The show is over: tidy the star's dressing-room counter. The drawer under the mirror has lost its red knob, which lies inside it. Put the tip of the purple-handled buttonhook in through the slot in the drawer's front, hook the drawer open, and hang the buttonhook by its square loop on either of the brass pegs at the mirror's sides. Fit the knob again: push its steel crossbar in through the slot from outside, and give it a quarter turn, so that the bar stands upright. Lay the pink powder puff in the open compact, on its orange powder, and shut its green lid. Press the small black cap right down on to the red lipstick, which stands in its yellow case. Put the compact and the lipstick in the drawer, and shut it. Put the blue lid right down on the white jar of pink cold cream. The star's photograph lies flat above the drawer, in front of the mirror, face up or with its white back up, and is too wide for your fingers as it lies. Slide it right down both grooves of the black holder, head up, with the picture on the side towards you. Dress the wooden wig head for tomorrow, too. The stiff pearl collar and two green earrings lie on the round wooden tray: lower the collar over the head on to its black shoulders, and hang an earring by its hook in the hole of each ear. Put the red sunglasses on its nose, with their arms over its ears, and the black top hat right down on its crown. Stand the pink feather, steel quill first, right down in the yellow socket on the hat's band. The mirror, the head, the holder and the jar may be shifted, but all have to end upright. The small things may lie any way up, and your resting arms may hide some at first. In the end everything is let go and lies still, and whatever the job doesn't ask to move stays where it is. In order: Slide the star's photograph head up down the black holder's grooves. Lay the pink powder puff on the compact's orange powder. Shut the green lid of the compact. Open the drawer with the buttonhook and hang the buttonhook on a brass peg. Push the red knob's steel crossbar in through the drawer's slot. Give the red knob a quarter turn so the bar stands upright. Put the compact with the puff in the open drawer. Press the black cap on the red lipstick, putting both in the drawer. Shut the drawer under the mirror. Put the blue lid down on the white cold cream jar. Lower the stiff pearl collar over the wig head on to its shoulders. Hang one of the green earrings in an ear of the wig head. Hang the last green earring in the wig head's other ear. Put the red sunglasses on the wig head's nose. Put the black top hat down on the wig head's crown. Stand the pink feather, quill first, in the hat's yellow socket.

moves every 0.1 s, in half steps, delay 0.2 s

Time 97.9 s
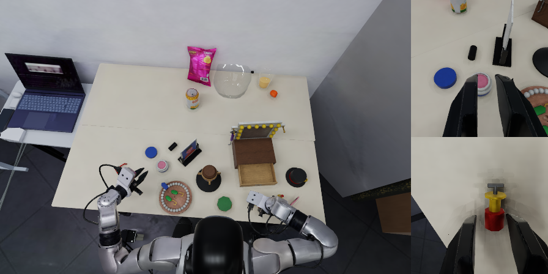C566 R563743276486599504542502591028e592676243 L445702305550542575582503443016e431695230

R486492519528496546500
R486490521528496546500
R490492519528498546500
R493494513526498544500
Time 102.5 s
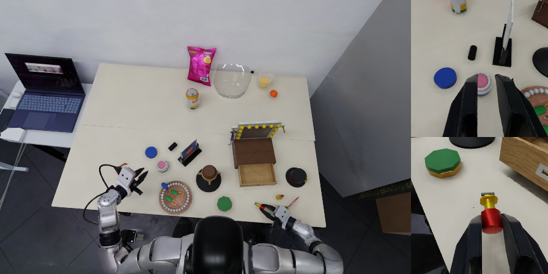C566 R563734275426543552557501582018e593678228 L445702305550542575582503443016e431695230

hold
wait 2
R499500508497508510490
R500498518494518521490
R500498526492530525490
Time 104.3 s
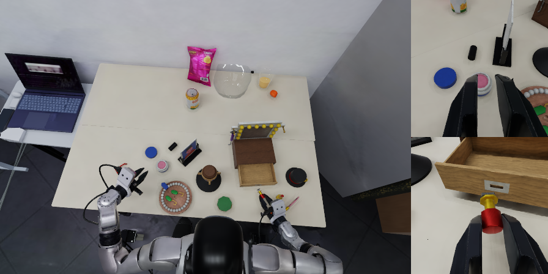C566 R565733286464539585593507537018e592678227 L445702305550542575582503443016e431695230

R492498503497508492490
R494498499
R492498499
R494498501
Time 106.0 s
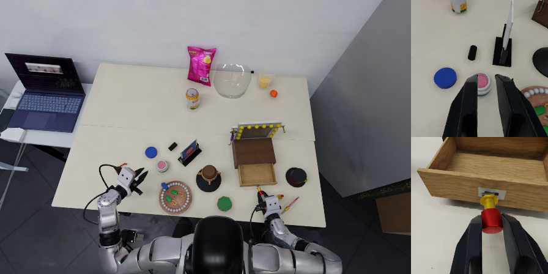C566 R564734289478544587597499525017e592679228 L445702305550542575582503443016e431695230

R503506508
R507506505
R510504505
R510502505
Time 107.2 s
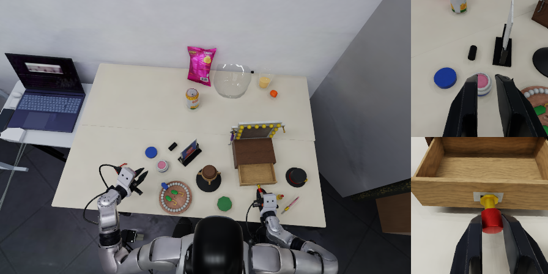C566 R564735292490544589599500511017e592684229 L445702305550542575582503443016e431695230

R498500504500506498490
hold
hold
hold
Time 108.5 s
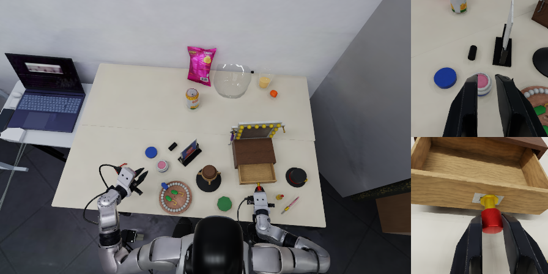C566 R563734294509541591596472503017e590691232 L445702305550542575582503443016e431695230

R497502494500498456490
R499502494500500456490
R499502494500500456490
R499502494502500456490e480538498
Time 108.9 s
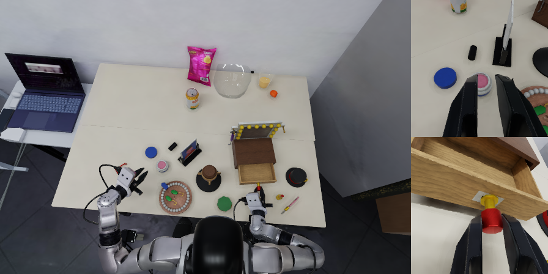C566 R563734294519536591586448502017e588696234 L445702305550542575582503443016e431695230

R501502494502500454490e477540492
R504500496501500468490
R504500500498500482490
R504500498499500494514
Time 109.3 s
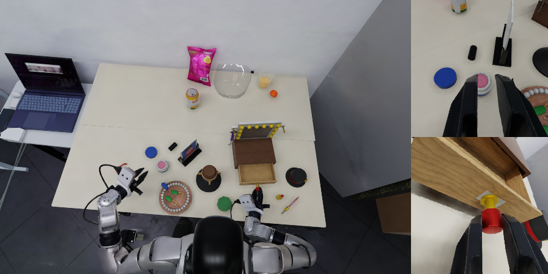C566 R562734293527529592571429502017e585702234 L445702305550542575582503443016e431695230

R500502498500500500513
R500502498500500500511
hold
hold
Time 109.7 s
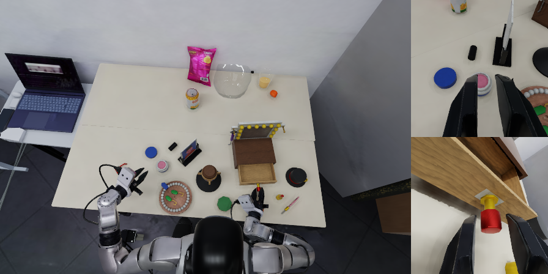C566 R562734293529528592567426502028e584702234 L445702305550542575582503443016e431695230

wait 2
R500502500499500516500
R500500500499500532500
R498498502498498544500
R494494505498498550500
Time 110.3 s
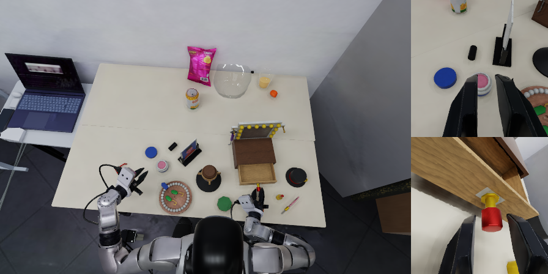C566 R562734293528530591570428502029e585702234 L445702305550542575582503443016e431695230

R494494505500498550500e514476475
R494492505500500550500e510478475
R495490508500500550500
R495488510502500550500
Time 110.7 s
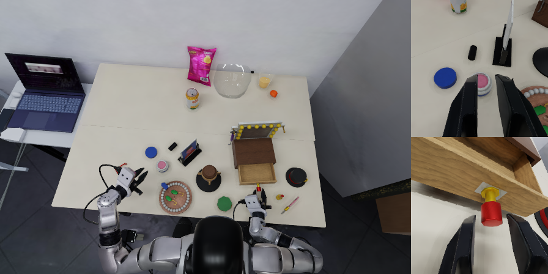C566 R563735292518539590586449504029e588697230 L445702305550542575582503443016e431695230

R497490508500500550500
R501492508500500548500
R501492508500500546500
R501492508500500548500
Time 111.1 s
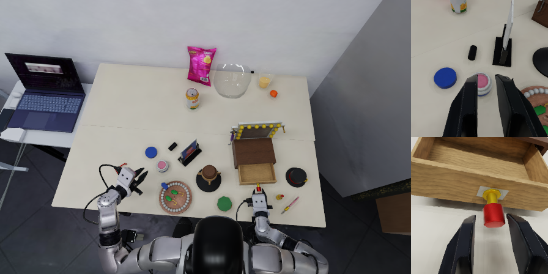C566 R563735292506543590597476505029e589693227 L445702305550542575582503443016e431695230

R503492508501502532500
R505492508501502516500
R503494506
R502496504
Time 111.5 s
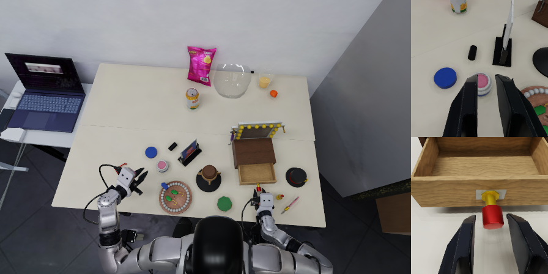C566 R563735292496544589600498505029e590689225 L445702305550542575582503443016e431695230

R504496504
R504496504
R502498502
hold
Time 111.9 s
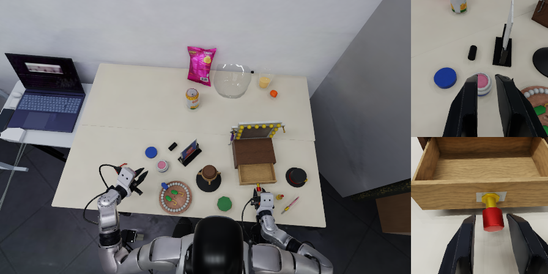C566 R563735293496544590600500505029e590689225 L445702305550542575582503443016e431695230

hold
hold
R500500500500500500471
R500500500500502500471
R500500500500502500483
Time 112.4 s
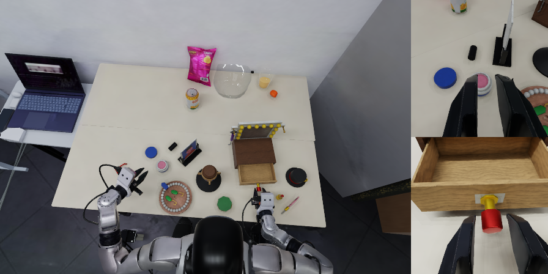C566 R563735293496544590600500504023e590689225 L445702305550542575582503443016e431695230

R500500500500500500483
R500500500501500484483
R500500500503500468490
R500500500502502458490
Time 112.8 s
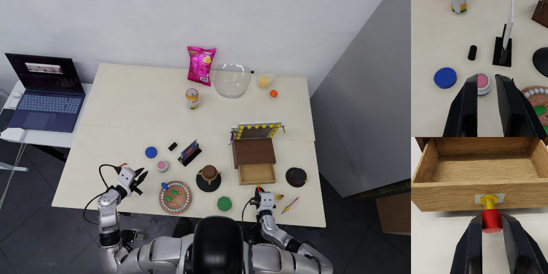C566 R563735293497544590600499504017e590690225 L445702305550542575582503443016e431695230

R500500498502500456490
R502502498502500454490
R502502498502500454490
R500502496502500454490
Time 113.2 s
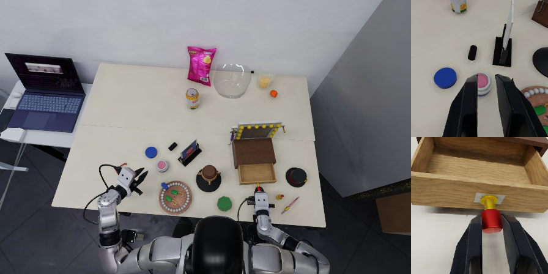C566 R563734293507542590597477504017e589693227 L445702305550542575582503443016e431695230

R502502496502500452490
R502502496502500452490
R502502496502500454490
R502502496502500454490
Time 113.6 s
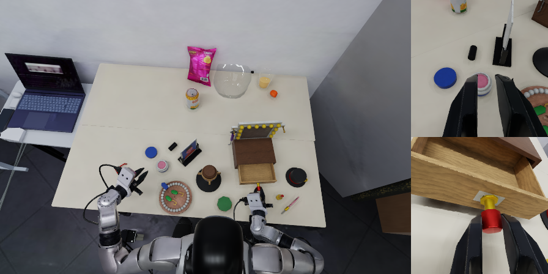C566 R563734294518537591588452503017e587697230 L445702305550542575582503443016e431695230

R501502494502500452490
R501502490499500468490e483526491
R501502484498500482490e488514481
R500500482
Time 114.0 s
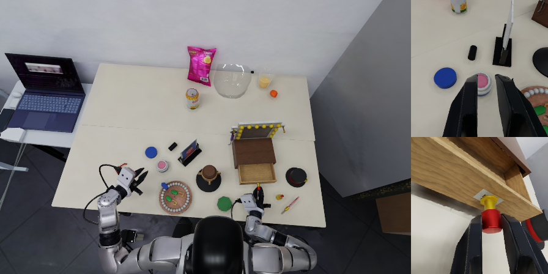C566 R562734293527530592573432501017e585702232 L445702305550542575582503443016e431695230

R501502484
R499502488
R497502492
R497502492500498500515
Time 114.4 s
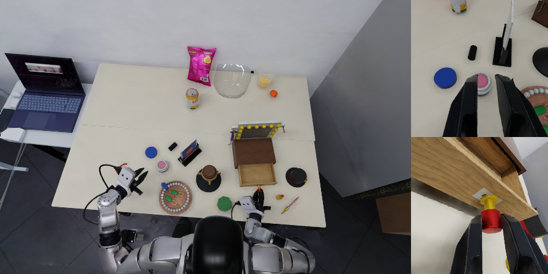C566 R563734291528529591569428501017e584703229 L445702305550542575582503443016e431695230

R497502492500498500515
R497502494500498500513
R496498500
R496498500
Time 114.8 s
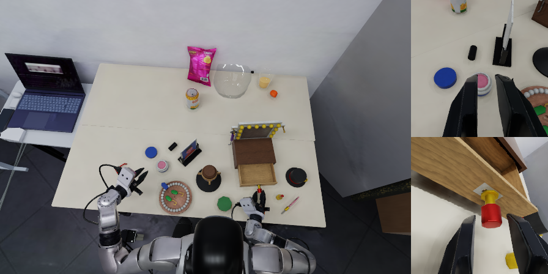C566 R563734290528529591569428502030e584703229 L445702305550542575582503443016e431695230

hold
hold
hold
hold
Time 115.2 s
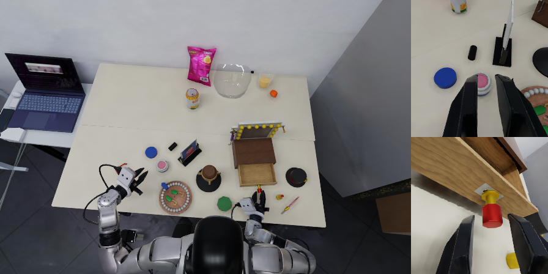C566 R563734290528529592569428502031e584703228 L445702305550542575582503443016e431695230

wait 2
R492486479
R486472455498502500500
R473470466490492503540
R461472493484482503540e500500496
R452486522476472506531e498506520
R447492539472470506512
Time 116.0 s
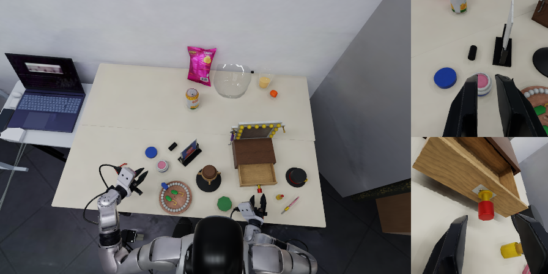C566 R559730286525531592570429505054e584702227 L445702305550542575582503443016e431695230

R444500543468466507500
R441508535464466507500
R442512523464466507500
R441514517463468507500
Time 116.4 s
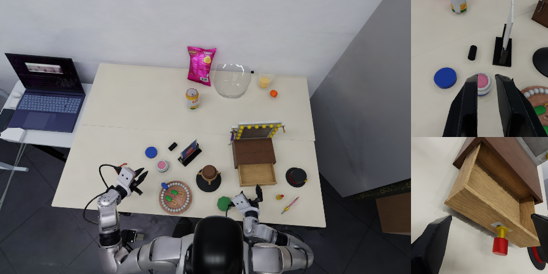C566 R549727293506544589570434528075e583704235 L445702305550542575582503443016e431695230

R445516511462468505500
R448518505460468506500e496470571
R453520496460470506500e505458562
R453522486459470508500
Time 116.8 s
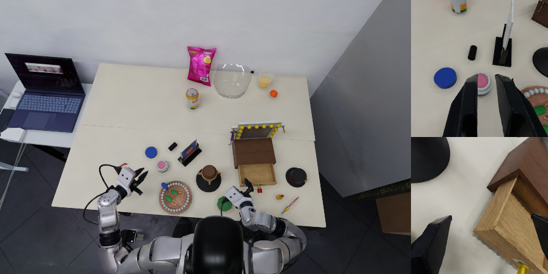C566 R538727298485560579564445554075e581704246 L445702305550542575582503443016e431695230

R453524472457472510500
R465520471461472508500
R475518462460472506500
R482514457462472505500e515460513
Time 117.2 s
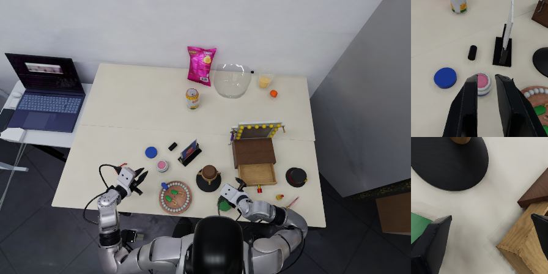C566 R530730296469574560554462575075e581697255 L445702305550542575582503443016e431695230

R492512453464474505500e520458502
R498512450466476507500
R496508460475482508500
R499502470482486506500
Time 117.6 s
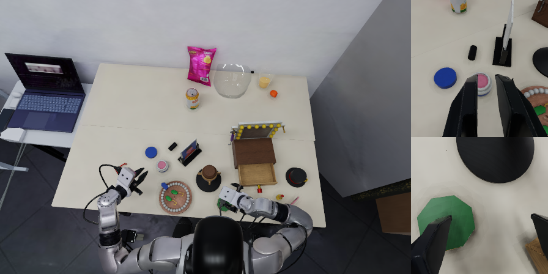C566 R527733288459584535540482590075e583692257 L445702305550542575582503443016e431695230

R502500474486490505500
R506500477488492503500
R507500483490494503500
R505500488492494503500
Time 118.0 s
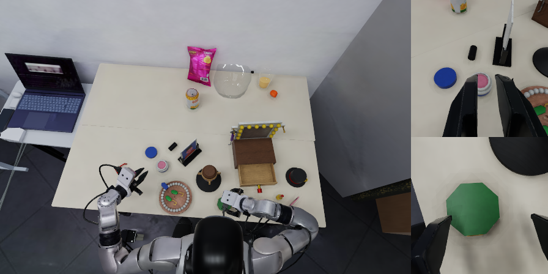C566 R528734282454586522532493594075e585689255 L445702305550542575582503443016e431695230

R505500488494496503500
R505500488494496503500
R503500488492496503500
R503498494494498501500
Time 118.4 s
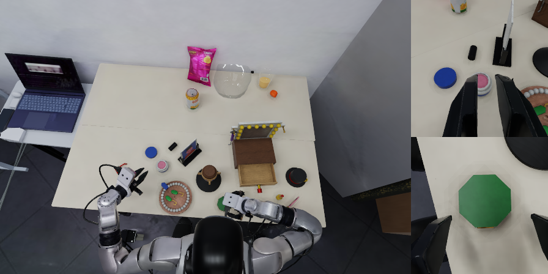C566 R529735279453587516528498596075e587687253 L445702305550542575582503443016e431695230

hold
R502498504
R502498504
R502498504
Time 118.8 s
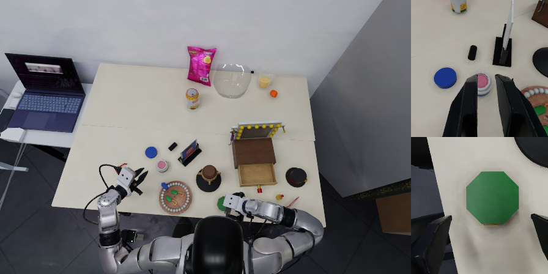C566 R529735277452587513526501596075e587686252 L445702305550542575582503443016e431695230

R502498504
R503498506
R501498506
hold
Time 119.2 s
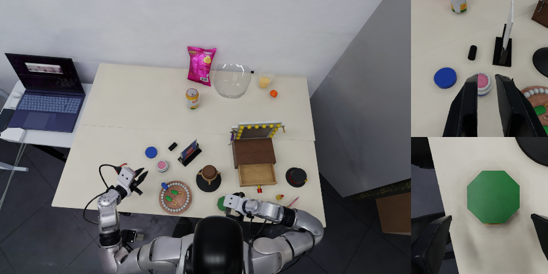C566 R529735277452587512527501596075e587686252 L445702305550542575582503443016e431695230

hold
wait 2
R488520505
R477538510502500502500
R477548510
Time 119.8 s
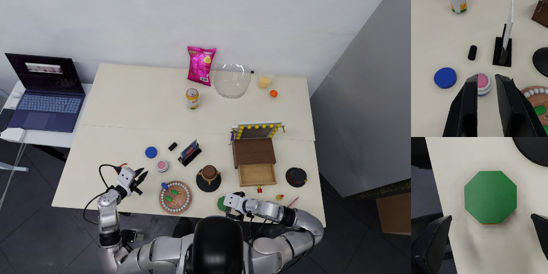C566 R529735278452587512527501596075e587687253 L445702305550542575582503443016e431695230

R483546510
R489536507
R490530505
R496518502
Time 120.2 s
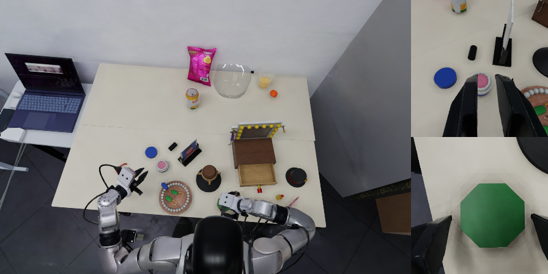C566 R524741279451586513527501596075e584692255 L445702305550542575582503443016e431695230

R498510498
R500504498
R498502496
R498502496500500500460
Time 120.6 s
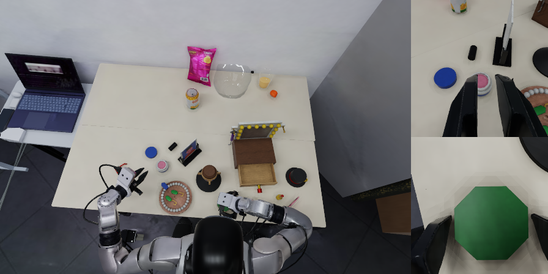C566 R524744280451586513528501596075e583694256 L445702305550542575582503443016e431695230

R498502496500500500460
R500500496498500500460
R500500496498500500460
R500500498500500500460
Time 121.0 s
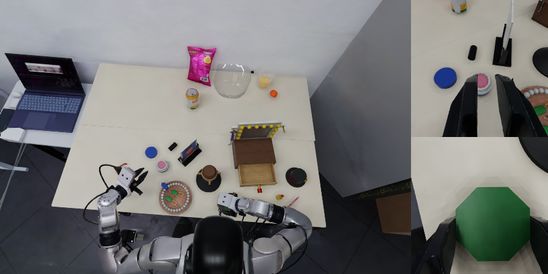C566 R524744280451586514528500596060e583694255 L445702305550542575582503443016e431695230

R500500498500500500460
R500486498
R500472498
R500448500
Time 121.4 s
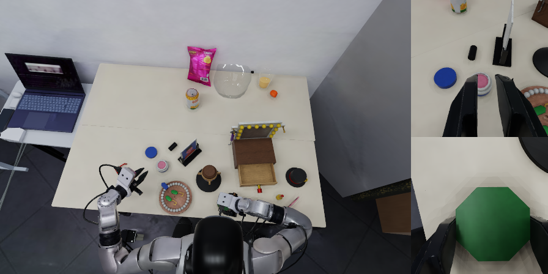C566 R524744280452586514528500596060e583694256 L445702305550542575582503443016e431695230

R497430506
R496448504
R496472502
R498490504
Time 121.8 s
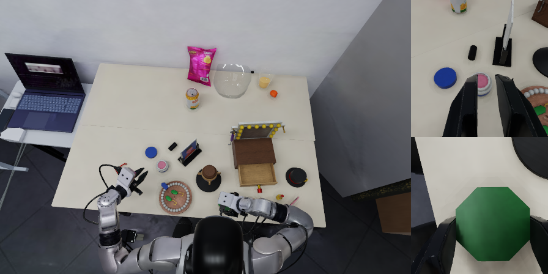C566 R524737279452587513528501596060e583692257 L445702305550542575582503443016e431695230

R499492508
R497492508
R497492508
R497494506
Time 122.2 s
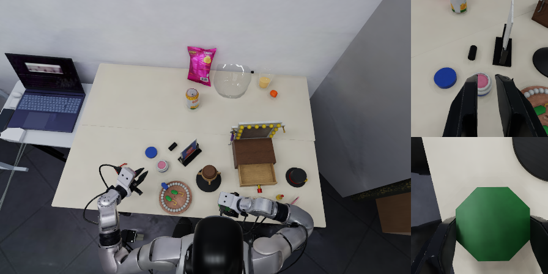C566 R524735279452587512527502596060e583691257 L445702305550542575582503443016e431695230

R498496504
R498498504
hold
hold
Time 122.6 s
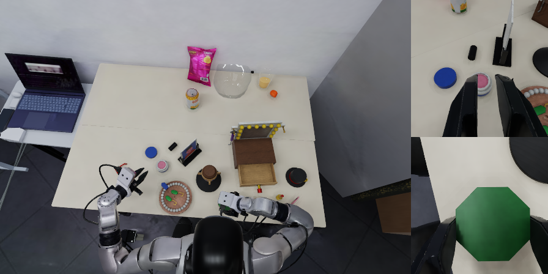C566 R524735279452587513528501596060e583691258 L445702305550542575582503443016e431695230

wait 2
R527486508500508500490
R551472514500514500490
R570462518500520500490
R539468507498512504490
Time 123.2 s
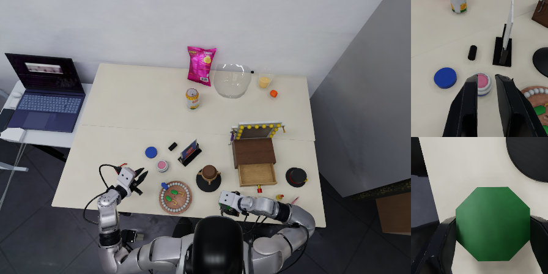C566 R527733281453587515531500595060e584689256 L445702305550542575582503443016e431695230

R541470514500516504490
R546468520498520504490
R569466530500530500490
R540474523500520504490
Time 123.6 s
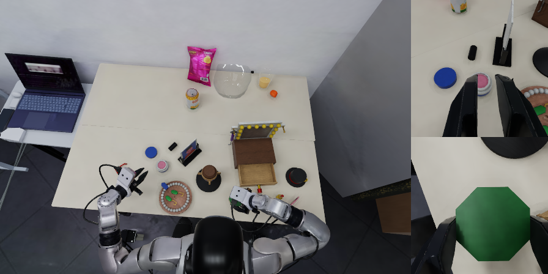C566 R537728283455587520540500592060e590681249 L445702305550542575582503443016e431695230

R542476526500524504490
R547474534500530504490
R557476535500532500490
R552478540500536502490
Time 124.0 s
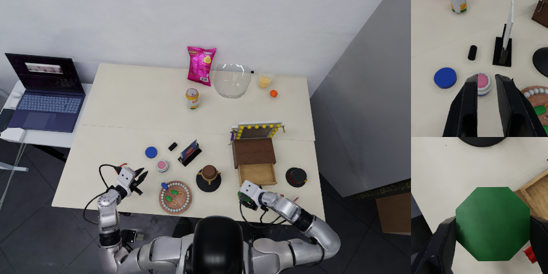C566 R546724287457587526553501585060e592674243 L445702305550542575582503443016e431695230

R552482546500540502490
R551488554500548502490
R547492556498550500490
R531504555498550502490
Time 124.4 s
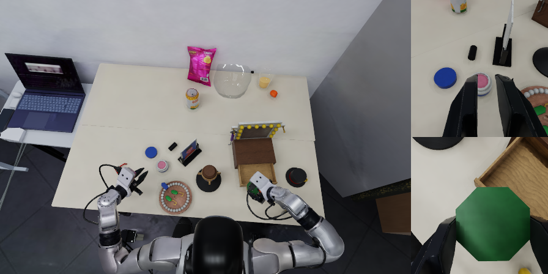C566 R554720294463586535569500572060e592672242 L445702305550542575582503443016e431695230

R523514550496548500490
R515516529494536501490
R506516522496526500490
R499516516496520498490
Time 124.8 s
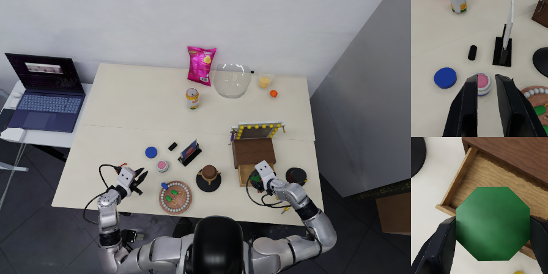C566 R558720304473585544586500551060e590676248 L445702305550542575582503443016e431695230

R489514517498516500490
R493510517500516500490
R497510512500514500490e491522513
R495508512500512502490e491522513
